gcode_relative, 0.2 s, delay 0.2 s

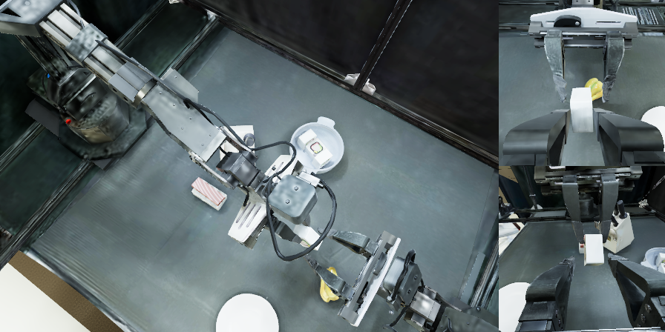R 0 -92 157, 0 100 -10, 100 0 -1, 42. L 3 -57 176, 0 -79 -61, -100 0 1, 20. Camera -111 -33 706, 29 19 -94, 56 -83 0

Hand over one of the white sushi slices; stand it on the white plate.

T1 G91 G1 X0.1 Y0.0 Z-0.2
T2 G91 G1 X0.0 Y0.0 Z0.0 A0.0 B0.0 C0.0 S8.1
